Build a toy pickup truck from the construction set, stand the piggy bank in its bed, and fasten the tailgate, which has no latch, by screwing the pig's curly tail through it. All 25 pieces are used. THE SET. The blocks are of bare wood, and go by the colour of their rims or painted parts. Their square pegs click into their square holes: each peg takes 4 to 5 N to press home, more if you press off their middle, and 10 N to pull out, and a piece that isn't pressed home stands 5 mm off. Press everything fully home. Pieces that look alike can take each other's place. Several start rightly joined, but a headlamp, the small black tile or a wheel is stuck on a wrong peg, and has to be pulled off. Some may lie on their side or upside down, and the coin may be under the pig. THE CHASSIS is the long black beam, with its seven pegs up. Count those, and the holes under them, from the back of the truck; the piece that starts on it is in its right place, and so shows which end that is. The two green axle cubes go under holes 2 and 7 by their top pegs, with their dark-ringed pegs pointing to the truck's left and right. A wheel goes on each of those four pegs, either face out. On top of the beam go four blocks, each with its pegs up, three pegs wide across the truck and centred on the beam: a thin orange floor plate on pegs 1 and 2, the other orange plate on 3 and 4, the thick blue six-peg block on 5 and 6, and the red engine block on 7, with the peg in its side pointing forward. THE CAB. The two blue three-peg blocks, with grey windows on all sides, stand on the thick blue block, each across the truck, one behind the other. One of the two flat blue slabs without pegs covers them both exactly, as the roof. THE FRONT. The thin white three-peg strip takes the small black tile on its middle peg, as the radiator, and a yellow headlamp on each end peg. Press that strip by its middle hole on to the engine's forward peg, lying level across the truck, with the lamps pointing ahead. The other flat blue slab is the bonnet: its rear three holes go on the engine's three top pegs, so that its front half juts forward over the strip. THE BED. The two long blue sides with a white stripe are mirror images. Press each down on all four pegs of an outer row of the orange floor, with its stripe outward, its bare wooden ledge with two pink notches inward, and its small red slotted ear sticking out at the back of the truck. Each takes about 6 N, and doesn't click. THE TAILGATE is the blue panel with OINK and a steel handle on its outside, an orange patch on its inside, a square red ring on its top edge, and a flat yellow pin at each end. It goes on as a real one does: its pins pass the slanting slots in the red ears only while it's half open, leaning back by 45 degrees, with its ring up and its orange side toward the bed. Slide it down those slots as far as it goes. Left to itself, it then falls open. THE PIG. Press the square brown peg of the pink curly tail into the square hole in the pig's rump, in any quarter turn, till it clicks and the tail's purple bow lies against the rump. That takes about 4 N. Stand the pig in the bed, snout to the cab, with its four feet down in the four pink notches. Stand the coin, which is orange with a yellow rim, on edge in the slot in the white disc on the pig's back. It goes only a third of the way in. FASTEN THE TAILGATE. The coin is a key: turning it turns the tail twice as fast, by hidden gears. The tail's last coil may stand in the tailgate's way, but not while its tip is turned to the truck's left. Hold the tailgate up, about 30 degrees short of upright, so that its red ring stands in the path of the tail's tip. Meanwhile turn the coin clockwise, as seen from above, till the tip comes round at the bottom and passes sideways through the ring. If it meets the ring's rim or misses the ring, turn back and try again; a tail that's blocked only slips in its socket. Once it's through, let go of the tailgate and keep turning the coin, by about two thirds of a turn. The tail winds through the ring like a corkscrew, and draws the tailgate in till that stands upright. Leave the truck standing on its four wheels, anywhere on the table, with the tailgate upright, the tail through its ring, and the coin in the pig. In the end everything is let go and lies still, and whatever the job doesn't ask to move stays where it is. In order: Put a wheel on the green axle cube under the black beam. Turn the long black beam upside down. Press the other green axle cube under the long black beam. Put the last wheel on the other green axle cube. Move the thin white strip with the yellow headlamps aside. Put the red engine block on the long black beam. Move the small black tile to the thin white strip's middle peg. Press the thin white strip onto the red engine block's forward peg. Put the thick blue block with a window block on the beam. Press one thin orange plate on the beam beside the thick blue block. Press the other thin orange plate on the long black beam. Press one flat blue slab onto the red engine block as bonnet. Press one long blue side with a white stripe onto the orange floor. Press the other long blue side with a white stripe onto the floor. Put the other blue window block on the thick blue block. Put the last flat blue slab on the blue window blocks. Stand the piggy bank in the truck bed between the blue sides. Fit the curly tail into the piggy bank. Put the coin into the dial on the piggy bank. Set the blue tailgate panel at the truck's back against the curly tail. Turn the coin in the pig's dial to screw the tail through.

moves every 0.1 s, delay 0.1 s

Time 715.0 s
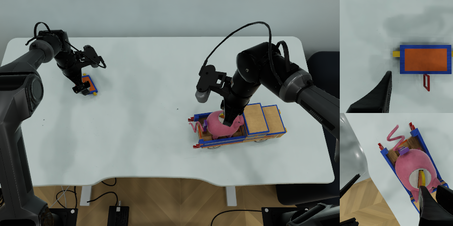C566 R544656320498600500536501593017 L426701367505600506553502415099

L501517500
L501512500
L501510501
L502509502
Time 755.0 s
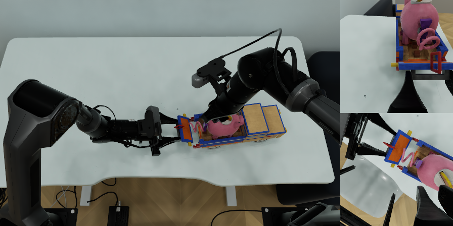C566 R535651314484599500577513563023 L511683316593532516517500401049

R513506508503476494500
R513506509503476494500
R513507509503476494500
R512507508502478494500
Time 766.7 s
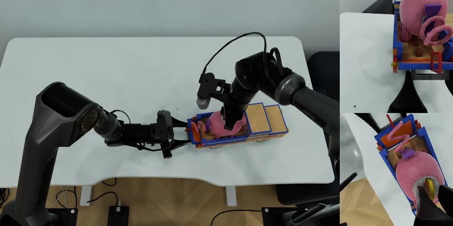C566 R546664320498600500531501595023 L519690316593532517518499402050

R502504497 L498505499
R502503497 L498505498
R502503497 L498506498
R501503497 L498505499
R501503496 L498505499
R501503497 L498505498
R501503497 L498505498
R501503497 L498505499
R501503497 L498505499
R501502497 L498506498
R501502497 L498506498
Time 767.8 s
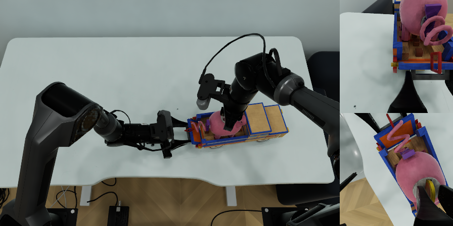C566 R546664320498600499531501595023 L519690316593532517518499402050

R501501498 L498505498
R501501498 L498505499
R501501498 L498506498
R501501498 L498505498
L498505499
L498505498
L498505498
R500500499500500500477 L498506499
R500500500500500500477 L498505499
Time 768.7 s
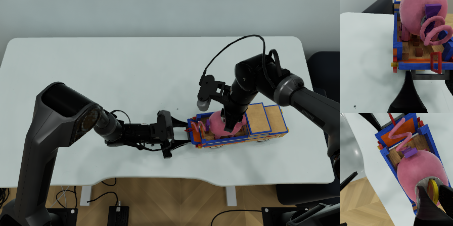C566 R546665320499600499531502595009 L519690316593532517518499402050

R500499500500500500491 L498505499
L498505499
L498505498
L498505498
L498505499
L498505499
L498505499
L498505499
L498505499
L498505499
L498505499
L498505499
R499500501500516501496 L499505499
R499500501500531501496 L499505499
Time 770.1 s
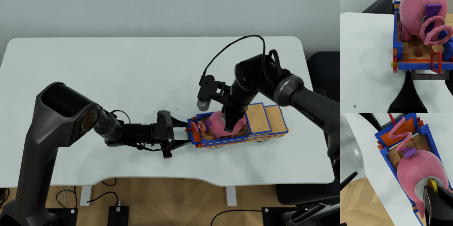C566 R546665320499600499533502594004 L519690316593532517518499402050

R499500500500528501496 L498505499
R500500500500517501496 L498504499
R500500500500506500496 L498505499
L498505499
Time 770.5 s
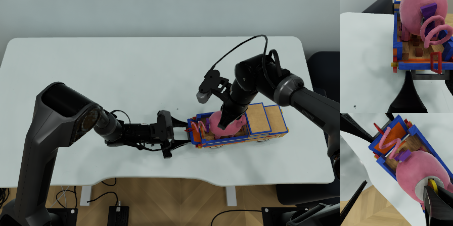C566 R546665319498600499554502584004 L519690316593532517518499402050

L499505499
L499505499
L498505499
L498505499
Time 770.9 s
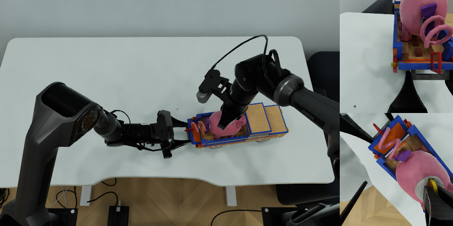C566 R546665319498600499555502584004 L519690316593532517518499402050

L498505499
L499505499
L500502500498500506490
L501499501498500510490
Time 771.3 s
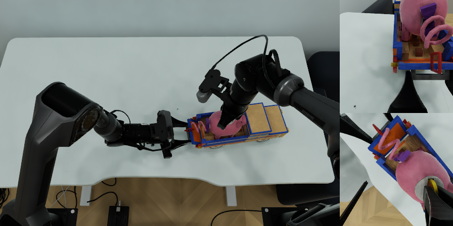C566 R546665319498600499555502583004 L519690316593533517518499402050

L501499501497500515490
L500499501497499517490
L499499501497499517490
L499499500497499517490
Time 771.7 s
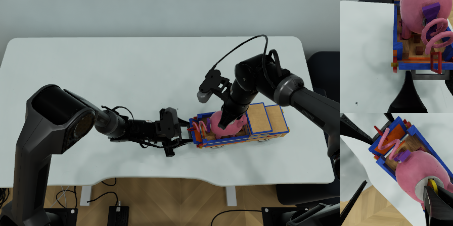C566 R546665320499600499555501584004 L520689316588545516518499402050

L498500500498499512490
L498501500498499507490
L498502500499500503490
L497502500
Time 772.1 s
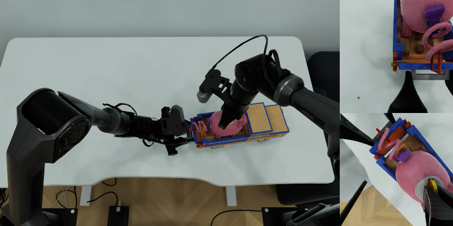C566 R546665320499600499555501584004 L520688316582555515518500402050

L497502500
L497502500
L498502500
L497502500
L499500500
L501498500500500500490
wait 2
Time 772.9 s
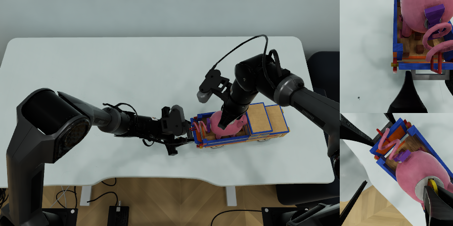C566 R546665320499600499555502583004 L520688316582555515518500402050

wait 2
R500500500500515501496
R500500500500529501496
R500500500500540501496
R500500500500544501496
R500500500500545500496
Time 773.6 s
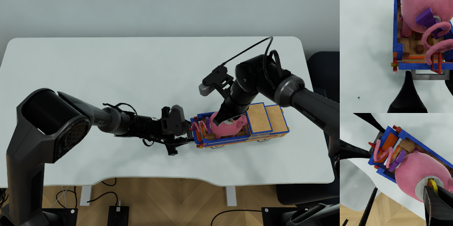C566 R545665319497600500581502558004 L520688316582555515518500402050

R501500501500545500496
R501500500499544500496
R500500500500544499496
R500500500500529499496
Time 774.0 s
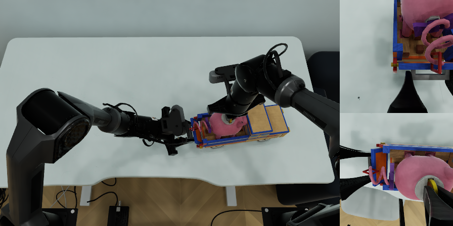C566 R544665319497600500599503511004 L520688316582555515518500402050

R500500500500515499496
R500500500500503499496
hold
hold
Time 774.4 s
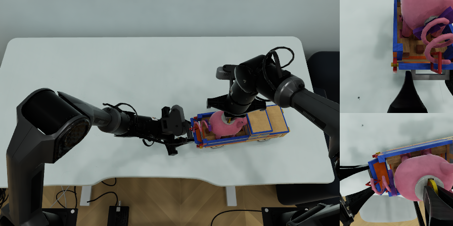C566 R544665319497600501600503497004 L520688316582555515518500402050

R500500500500513499496
R500500500500527499496
R500500500500524499496
R500500500500514499496
R500500500500503499496
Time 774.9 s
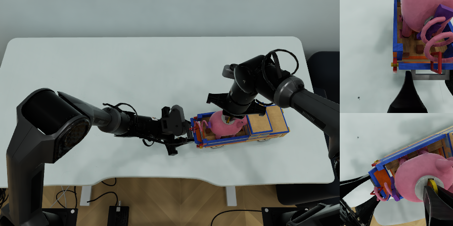C566 R543665320498600501596503473004 L520688316582555515518500402050

hold
L501498500500500499514
L502497500500500499514
L502497500500500499512
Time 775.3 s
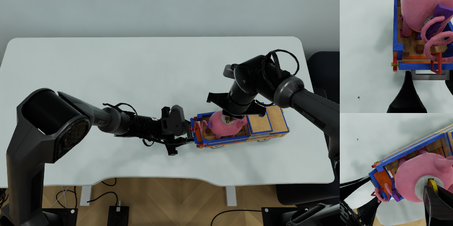C566 R543665320498600501596503473004 L519690316581557515518500402056

L506489500501500495500
L509483500501501493500
L509483500501501493500
L509483500501501493500
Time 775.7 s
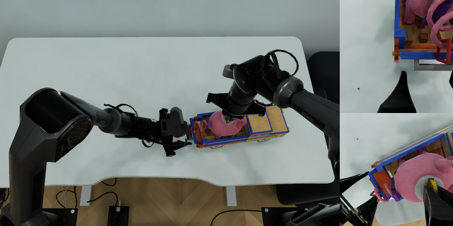C566 R543665320498600502596502474004 L518693316578560515519500402062

L509483500501501493500
L509483500501501493500
L509483500501501493500
L509483500501501493500
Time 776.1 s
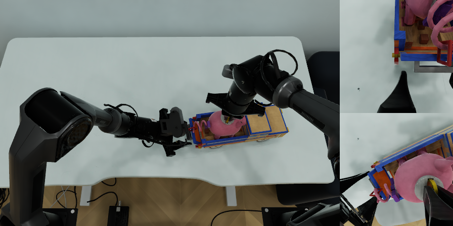C566 R543665320498600502597502474004 L518693316578560515519500402062

L509484499501501493500
L508486500501501494500
L505490500500500496500
L503492501
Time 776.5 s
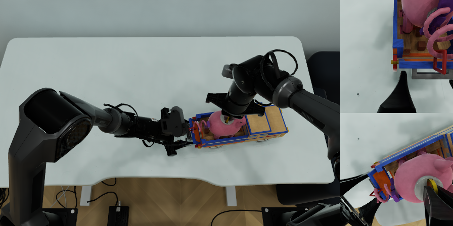C566 R543665320498600502597502474004 L519690316581557515518500402062

L503493501
L503493501
L503493501
L503493501
L503493501
L503494501
L502495500
L502496500
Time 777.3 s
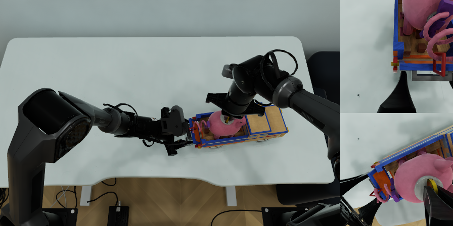C566 R543665320498600502597502474004 L520689316581556515519500402062

L501497500
L501498500
L501498500
L501498500
L493493499
L486489498
L481487498500500500500
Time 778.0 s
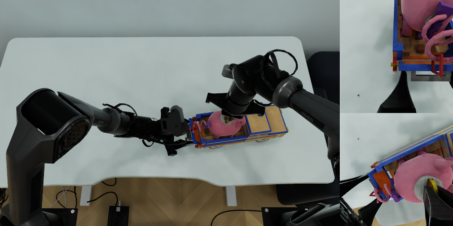C566 R543665320498600502597502474004 L519688316582556515519499402062

L486491500
L481489498
L475486497
L480489496
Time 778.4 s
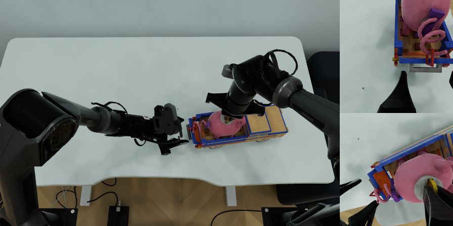C566 R543665320498600502597502474004 L513683315582556516519500402062

L488494498
L495499500
L497500499
L498501500
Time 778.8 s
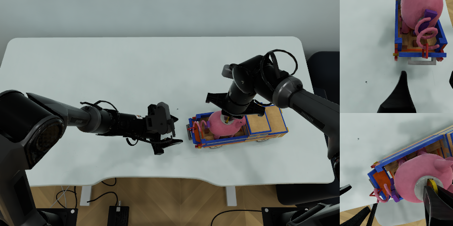C566 R543665320498600502597502474004 L511681315582556516519500402062

L498501500
L498501500
L498501500
L498501500
L498501500
L498501500
L498501500
L498501500
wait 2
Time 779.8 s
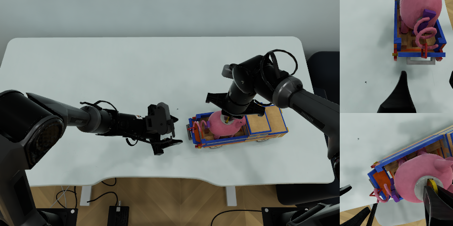C566 R543665320498600502597502474004 L510681315582556515518500402062

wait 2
R500500500500515500496
R500500500500530500496
R500500500499542500496
R501500501499545500496
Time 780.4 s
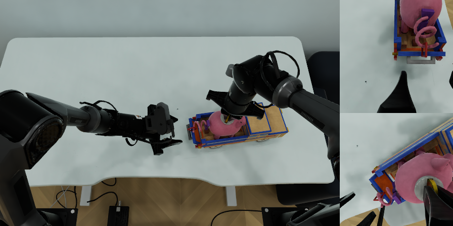C566 R543665320498600502590502456004 L510682315582556515518500402062

R501500501500546501496
R500500501500546501496
R500500501500546500496
R500500501500546500496
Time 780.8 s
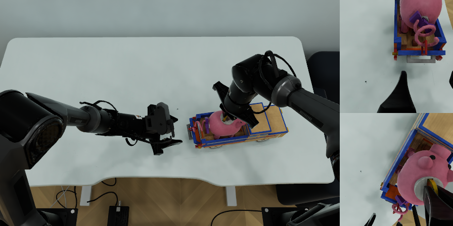C566 R542665321499600502557502418004 L510682315582556515518500402062

R500500501500546500496
R500500501500546501496
R500500501500531500540
R500500501500517500540
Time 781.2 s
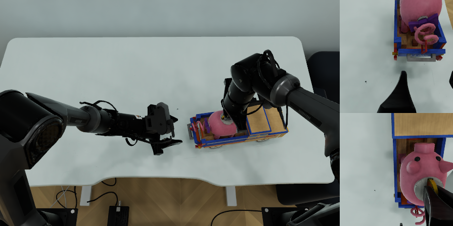C566 R542665323500600502506502400014 L510682315582556515518500402062

R500500501500505500540
R501500500500502500527
R500499499500501500514
R500499499500500500505
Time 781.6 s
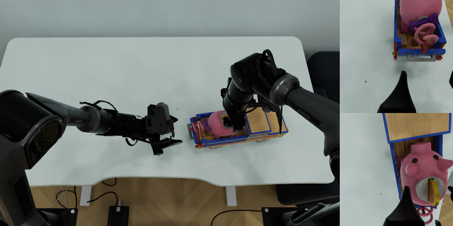C566 R542665323501600502502502400061 L510682315582556515518500402062

hold
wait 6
R500500500500478500500
R500500500500455499500
R500500500500437499500
